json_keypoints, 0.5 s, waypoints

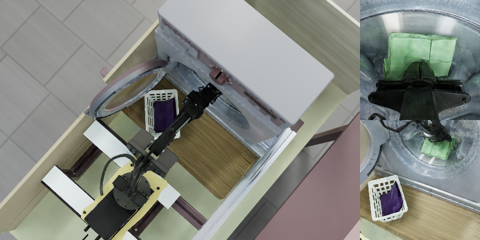R 418 29 157, 68 3 -73, -10 99 -5, 4. Camera 113 -65 1412, 9 8 -99, 69 -72 0
{"arm": {"points": [335.7, 25.2, 244.4, 418.9, 17.5, 157.5, 416.4, 41.2, 156.3]}}

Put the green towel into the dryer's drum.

{"arm": {"points": [338.6, 25.6, 242.5, 420.6, 19.7, 154.6, 418.6, 39.6, 153.7]}}
